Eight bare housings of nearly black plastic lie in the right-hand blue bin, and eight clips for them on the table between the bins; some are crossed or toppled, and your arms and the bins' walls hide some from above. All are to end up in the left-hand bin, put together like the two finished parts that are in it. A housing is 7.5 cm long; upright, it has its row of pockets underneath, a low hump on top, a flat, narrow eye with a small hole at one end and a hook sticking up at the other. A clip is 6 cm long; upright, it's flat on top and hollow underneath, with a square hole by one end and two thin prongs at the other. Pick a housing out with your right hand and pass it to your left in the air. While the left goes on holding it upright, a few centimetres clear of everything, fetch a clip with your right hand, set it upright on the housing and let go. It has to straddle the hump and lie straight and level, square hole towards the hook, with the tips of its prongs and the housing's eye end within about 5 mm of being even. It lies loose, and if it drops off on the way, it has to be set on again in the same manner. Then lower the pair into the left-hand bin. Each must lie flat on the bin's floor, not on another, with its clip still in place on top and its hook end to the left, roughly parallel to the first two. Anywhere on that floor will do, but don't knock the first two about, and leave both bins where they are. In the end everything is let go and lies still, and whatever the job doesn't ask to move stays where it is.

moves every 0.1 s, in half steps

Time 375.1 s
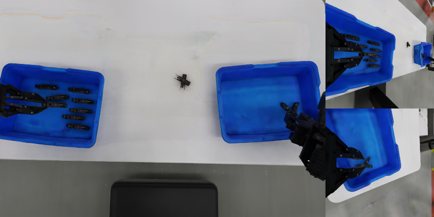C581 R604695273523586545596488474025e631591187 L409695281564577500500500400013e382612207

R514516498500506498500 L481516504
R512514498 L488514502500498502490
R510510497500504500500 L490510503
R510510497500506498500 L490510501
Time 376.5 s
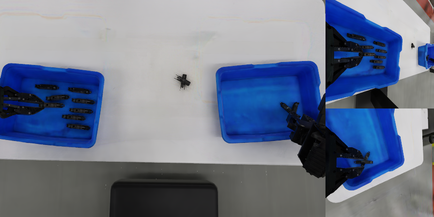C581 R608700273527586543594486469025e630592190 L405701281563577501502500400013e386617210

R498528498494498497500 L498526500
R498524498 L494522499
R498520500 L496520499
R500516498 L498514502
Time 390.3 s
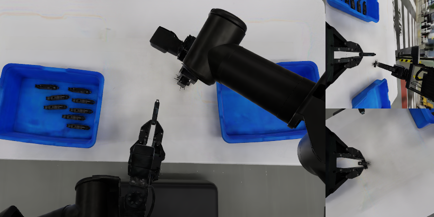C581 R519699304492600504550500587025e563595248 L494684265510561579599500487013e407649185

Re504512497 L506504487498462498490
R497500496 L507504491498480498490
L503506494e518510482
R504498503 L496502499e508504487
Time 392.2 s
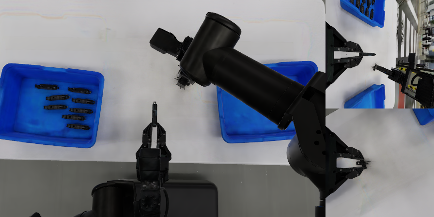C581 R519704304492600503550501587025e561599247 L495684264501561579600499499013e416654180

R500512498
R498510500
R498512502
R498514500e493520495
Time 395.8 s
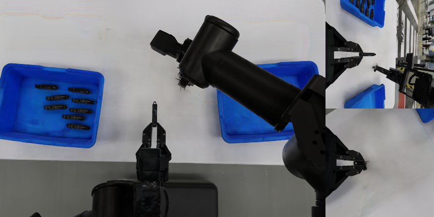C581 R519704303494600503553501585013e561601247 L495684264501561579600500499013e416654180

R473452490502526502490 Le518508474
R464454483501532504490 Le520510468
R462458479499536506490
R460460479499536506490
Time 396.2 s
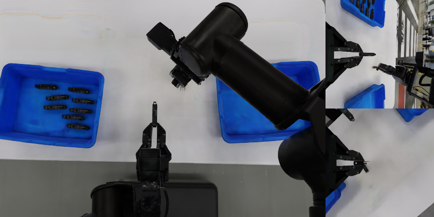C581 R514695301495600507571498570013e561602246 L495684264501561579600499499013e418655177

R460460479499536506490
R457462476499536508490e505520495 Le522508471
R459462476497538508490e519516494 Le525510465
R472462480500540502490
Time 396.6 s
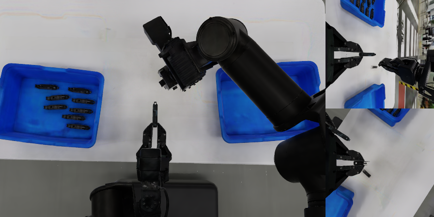C581 R507687297495599509587500549013e563607245 L495684264501562579600499499013e420656173

R473464478500538502490
R469466476500534502490
R466464479502534502490e529496498 Le522506473
R465462477501534504490e528486500 L501500524e532510486
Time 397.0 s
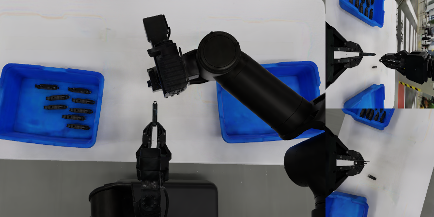C581 R502680293496599510596501527013e568610243 L495684264501561579600500499013e422656172

R474460482504532499490 L500502546
R470462482502530500490 L496498560
R468468482502526502490 L497498552
R474474486502520502490e503476506 L499500540
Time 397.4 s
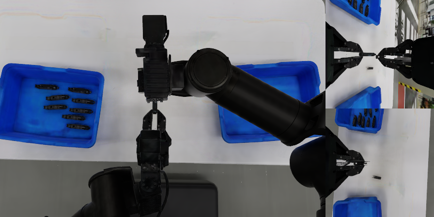C581 R496673289500599512600500502013e571610243 L495684274501561579600499499013e426658177

R487496488502510502490e507474507 L499500522
R499512496 L501500508
R501518494
R495514493e501480506
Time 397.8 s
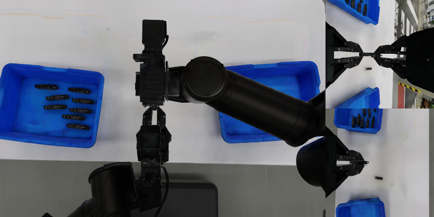C581 R496674288500599513600500499013e572607243 L495684276501561579600499499013e426658178

R497514494e503470508
R502510498
R500512498
R497510496
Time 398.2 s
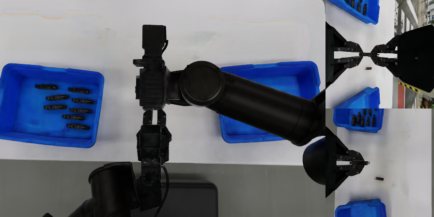C581 R496677287500599513600500499013e573604244 L495684276501561579600499499013e427658178

R498506498e499476506
Re497474508
R501496506
hold
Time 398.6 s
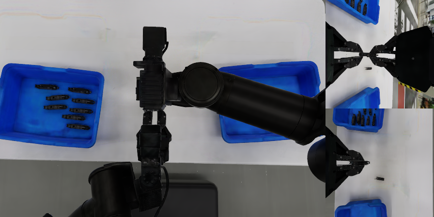C581 R496678286500599513600500499013e573601245 L495684276501561579600499499013e427658178

R496498501
hold
hold
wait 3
R498506498498500498490
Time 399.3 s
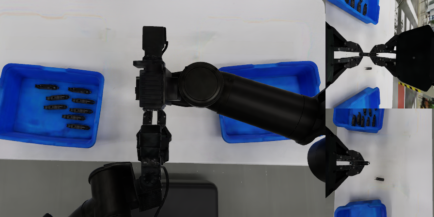C581 R495678287500599513600500499013e573601245 L495684276501561579600499499013e427658178

R497510494
R497510492
R501510492e499480504
R501510494e497474506
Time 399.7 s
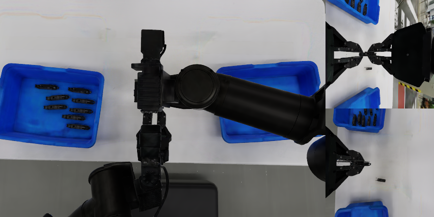C581 R495680285500599512600500499013e572600245 L495684276501562579600500499013e427658178

R504504501
R502504500
R500506498
R500504498
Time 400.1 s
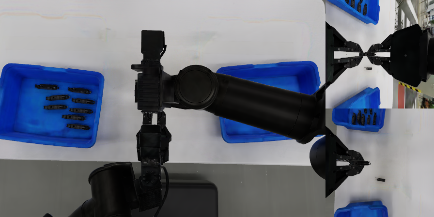C581 R495680285500599513600500499013e572598246 L495684276501562579600500499013e427658178

R500504500e497488504
R500504498e497488504
hold
hold
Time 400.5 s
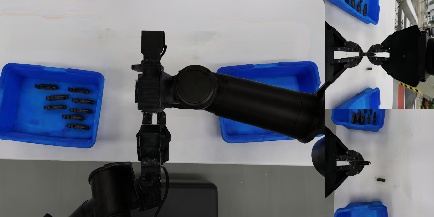C581 R495680285501599513600500499013e572597246 L495684276501562579600500499013e427658178

hold
R500502498498500500522
R500502498498500500522
R500502500498500500519
R500500500500500500508
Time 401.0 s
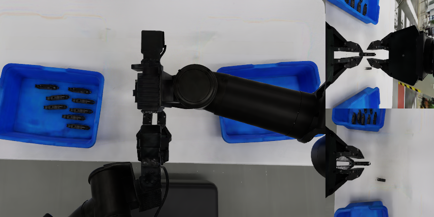C581 R495681285501599512600500499032e571597246 L495684276501561579600499499013e427658178

hold
hold
hold
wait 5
R500488500
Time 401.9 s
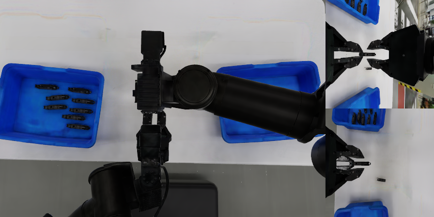C581 R495681285501599512600499499034e572597246 L495684276501561579600500499013e427658178

R500478498
R498460498
R497448496
R525470497 L474498501498510500490
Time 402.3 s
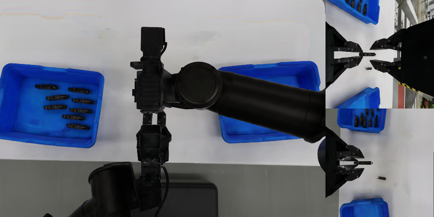C581 R496674284501599512600499499034e574594246 L495684276503562578600499497013e425657178

R555498499 L447498501496522501490
R561512500 L435494505499522504490
R557516495 L441494502498522502490
R563518494498496500500 L437498500496526501490
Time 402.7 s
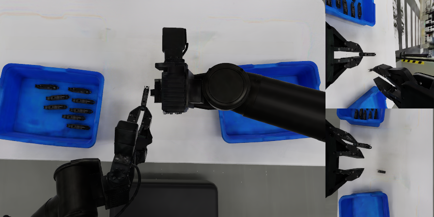C581 R508676284500599512600500500034e584593243 L484684276517564575598498479013e408650179

R561516496 L437494504497522504490
R559514496498494500500 L439494502497522504490
R562516492498490502500e543488479 L439496500498526502490
R561514496498492500500 L437498504499522504490
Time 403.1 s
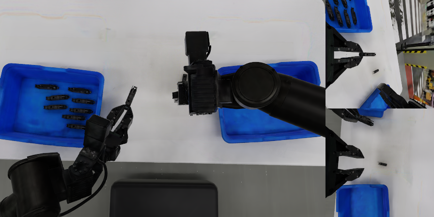C581 R521679283499599510600500504034e593593239 L473683276529566570593499462013e391636179

R563512500500488498500 L439498500497522504490
R565514499500482500500 L437498500496526503490e440420496
R563512500498486500500 L439498504497520506490e452428498
R561510500498486500500 L439500504497520506490
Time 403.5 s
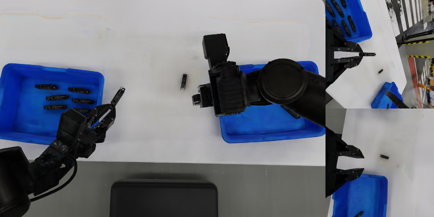C581 R533682282498600509599500516034e599591235 L462682276540568562584499446013e379621179

R564512501498484500500 L437500500496526503490
R562512502498486498500 L435500503497522506490
R560512502498486498500 L437504502497522506490
R565514499498482500500 L436506498497526506490
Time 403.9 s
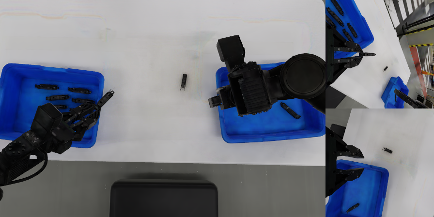C581 R545685282497600507596500528034e603590232 L451682276550570552573499432013e373605180

R563512500498486498500e518510484 L437506502497522506490
R561510500498486498500e516510484 L440514498497522506490e493458509
R561514498498484502500 L436518498497526506490e497478506
R561512500498486500500 L441518500497522506490
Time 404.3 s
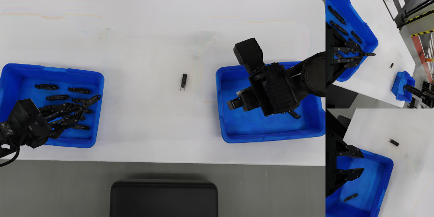C581 R557687282497600506593500538034e607591229 L441683275556572542561500420013e371595182

R559512500498486498500 L441516502497522506490
R561514500498482500500 L436518499497526506490
R557512499498486500500 L437518502497522506490e507558481
R557510497498486500500 L440524496495522505490e509614451
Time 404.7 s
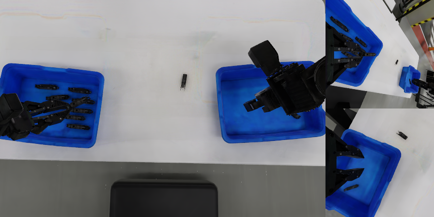C581 R571691282498600504587500549034e610591226 L431686276560574531546500411013e372587191

R561512498498482500500 L426524492495528505490e512642439
R557512497498486498500 L416520497497528508490e516642444
R555512495498484498500 L406524496497532508490e523656451
R563514496496482497500 L402528493497536508490e531670462
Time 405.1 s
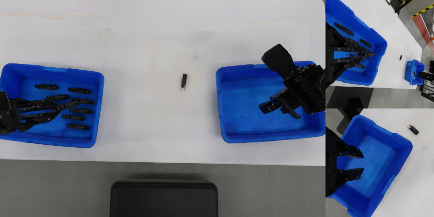C581 R583694281498600502581500559034e613591223 L422687276562575522532501405013e372593192

R559512498498486498500 L408528494497534508490e537674465
R553514497498486498500 L406530492497534508490e546680476
R553514497498484498500 L405532489497532506490e552680485
R549514496498486498500 L403532487495528505490e555670493
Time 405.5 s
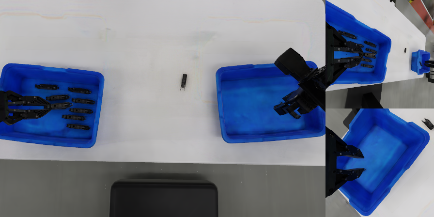C581 R595696281499600500574500567034e616589220 L414689278562578509512502401013e375603195

R533510498500492500500 L408532482496518503490e551646493
R524512499500494500500 L405540473494508501490e547616496
R522512501500494498500 L415546471494502501490e538580503
R518512500 L457532488
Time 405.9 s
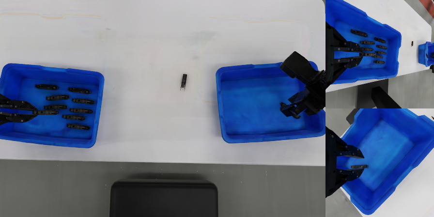C581 R600699280500600500571500571034e617589219 L401695275561579502503500400013e383621197

R514510500500496500500 L487510504502502500490
R514510500 L490512503500504500490
R514510498500496500500 L492512501
R512508500 L492512501500504500490
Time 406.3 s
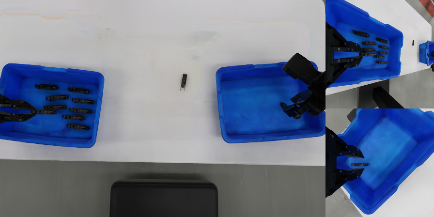C581 R603701281500600500569500572034e617589218 L399697275561579501501500400013e385623201

R512510498498496500500 L490512501
R508508499 L496508503
R502504500 L498504502
hold
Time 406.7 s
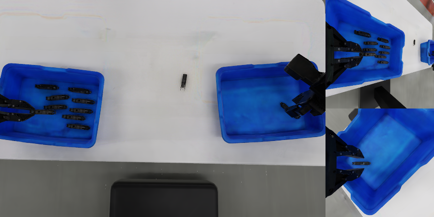C581 R604702280500600499568500573034e617590218 L398698276561579500500501400013e387623203

hold
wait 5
R498518500 L496518497
R498534500 L494536497
R498536498 L496536497
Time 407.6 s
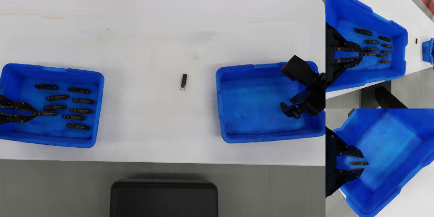C581 R604706281500600500568500574034e616591219 L398703275561579500499500400013e389625206

R500528498 L498526502
R500518500 L498516502500500500509
R500514498 L500512502
R500506500 L498508502499500504500
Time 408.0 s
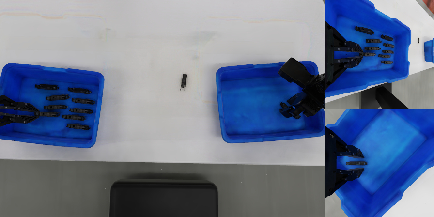C581 R604709281500600500568500574034e615593220 L398707275561580500499500400014e392625210

L498508502499500510500
R500500500500500500466 L498506498500500516500e458482450
R500500500500500500466 L501504496500500518500e455474448
R500500500500500500475 L502506486499504526500
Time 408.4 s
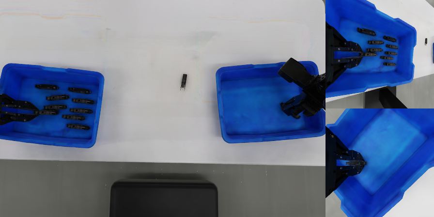C581 R604709281500600499568500574013e615593220 L397707276553585501501501400014e387623204

R500500500500500500488 L505508491498504530500
R500500500500500500488 L505504491498504530500
R500500500500500500488 L507504495500502528500
L505504495500502530500
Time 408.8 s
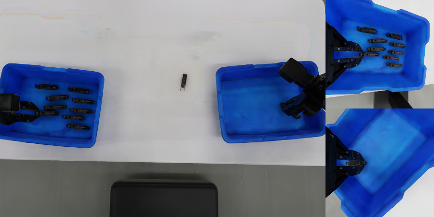C581 R604709281500600499568500574013e615593220 L396708276530595500500500400014e381617197

L507504495500502530500
L508504497501502524500
L506504497499502520500
L503504496500500516500
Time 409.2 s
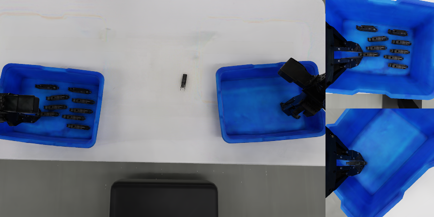C581 R604709281500600499568500574013e615593220 L397709275513599500499500400014e380616196

L504500499500500512500
L502500498499500506514
hold
hold
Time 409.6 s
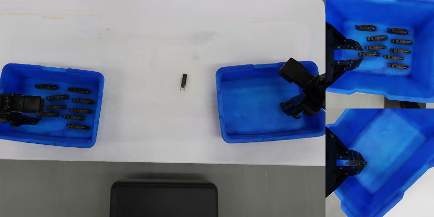C581 R604709281500600499568500574013e615593220 L397709275509600500499500400024e380616196

L500500500500500500493
L500500500500500500490
L500500500500500500492
hold
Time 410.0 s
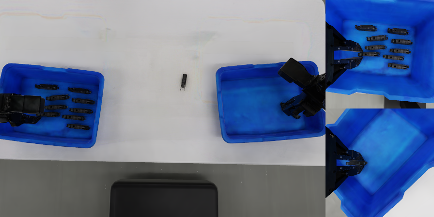C581 R604709281500600499568500574013e615593220 L397709275509600500499500400018e380616196

hold
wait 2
R494476501500504500490 L500490500
R490450501 L498482500
R468442510502516500490 L498472502e488474500
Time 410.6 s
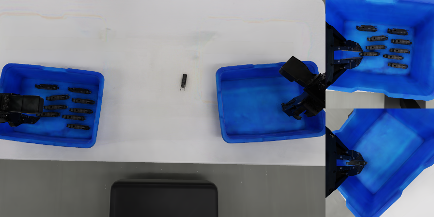C581 R602704280500600498571501571013e615591220 L397707275509600499499499400017e379614196

R448448511504528501490 L500468502e488472500
R450464512502520500490 L498474502
R448470509502520502490 L502474500
R443468506500528500490e484516516 L500464500
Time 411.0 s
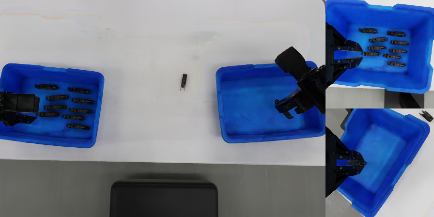C581 R592697281501600499582500557013e614591223 L397701275509600499499499400017e377610195

R446468509500524500490 L499464504
R446472509502522502490 L528474500503494492514
R449472505502526502490 L561480496502486486514
R447470507500526502490 L573484494500486484511
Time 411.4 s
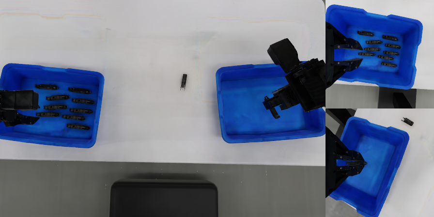C581 R581691281500600499591500541013e611593225 L404696275515599501506500400029e376608194

R447478507500526502490 L575484496500486482500
R447484507502528500490e490490511 L575484494502486482500e496490499
R451488504500526500490e493488509 L573482494502486484500e496486499
R453490504500524498490 L570482493502486484500
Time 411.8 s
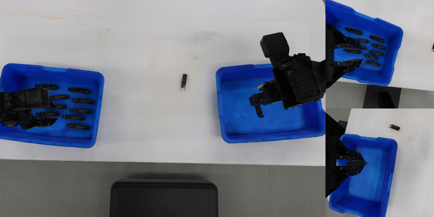C581 R571688282499600499597501524013e609592227 L417693274526597504516500401031e376607194

R449494505500526498490 L573482496504486484500
R447496501500524500490 L570482493504484484500
R447496501500524500490 L575482494504486482500
R445496501500526500490 L573484494504486484500
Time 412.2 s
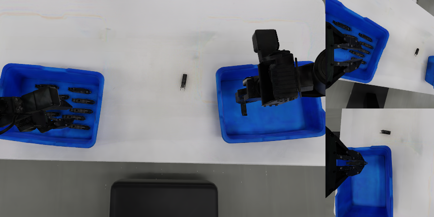C581 R559686284500600500600500502013e607593229 L433689273537592511529500404031e376608193

R444498499500524500490 L573484494504486484500
R446496499500524502490 L573482494506486485500e500498500
R443496501500526502490 L573482494506484483500e498496502
R443494503500526500490 L568482493506486485500
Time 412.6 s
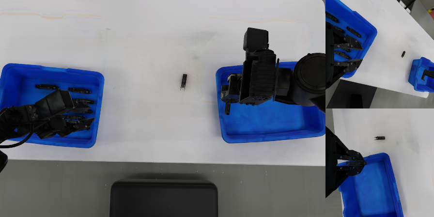C581 R549686284500600500598500483013e605595230 L448686272546587520540500408031e376610193

R441494500500524500490 L570482493506486485500
R441494502500524502490 L574482492506486485500
R441494502500524502490e481522510 L574482492506486485500
R443494503500524500490e478524511 L574482492508486485500e506510503
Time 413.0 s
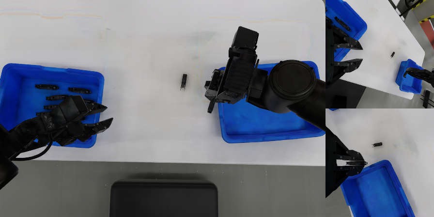C581 R538685285501600500593499465013e601598233 L463682272552580530550500413031e378615192

R439494500500526502490 L574482492508484485500e503504504
R439494500502526502490 L570482493508486487500
R441494500502524502490 L573482494510486485500
R441494500500524502490 L574484492510486485500
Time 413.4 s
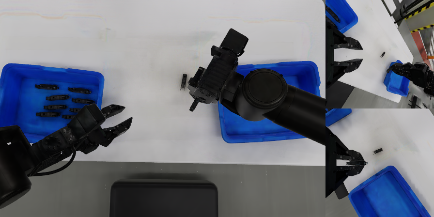C581 R527684285500600500585500447013e595601236 L477679271555572542560501420031e381619193

R441492502500526500490 L574484488508486485500e515524508
R441492502500526500490 L576482490508486485500e517520512
R441492500500524502490 L570484491510486487500
R449494501500520502490 L566484489508488489500
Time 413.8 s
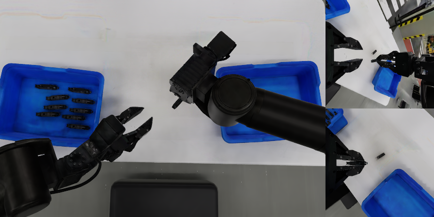C581 R516683286500600500574500432013e586603240 L491675271556564553569501427031e385626194

R465496503500514502490 L548490490505492493500
R484498502500506500490e488512502 L532506502e512508518
L520518513e509500523
L514520516
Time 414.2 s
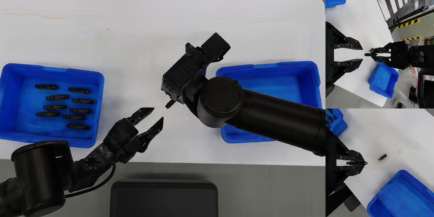C581 R512683286500600500571499429013e583605241 L497677272556561556570500429031e388629197

L514514514
R500496502 L511512510
L507510509
L507510509
